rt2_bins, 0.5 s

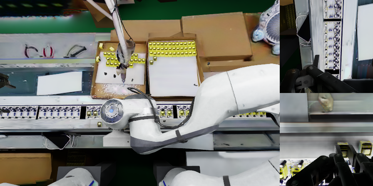R 271 27 -9, 0 -1 -100, 0 100 -1, 17. L 338 433 201, 0 0 -100, 100 0 0, 88. Camera 191 -54 762, 29 1 -96, 0 -100 -1

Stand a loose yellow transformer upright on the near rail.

0 127 129 128 130 128 130 165 128 128 128 128 128 128 0
